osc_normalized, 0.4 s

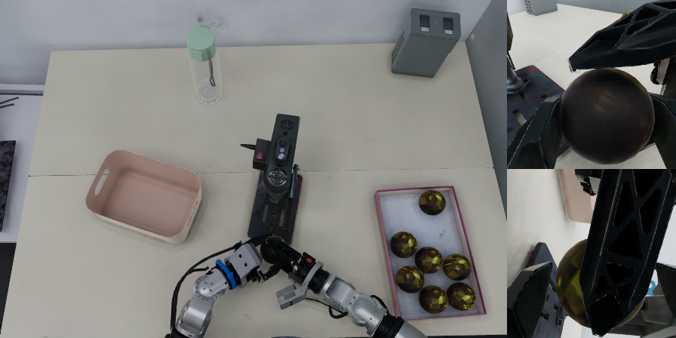R 284 17 93, 56 82 -12, 7 9 99, 80. L 286 8 92, 55 -81 -20, -83 -56 2, 56. Camera 55 58 1079, 39 0 -92, 3 -100 1

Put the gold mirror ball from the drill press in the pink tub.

[-0.083, -0.132, 0.022, -0.008, -0.004, -0.009, -1.00, 0.119, 0.110, -0.031, 0.034, 0.016, 0.066, -0.22]
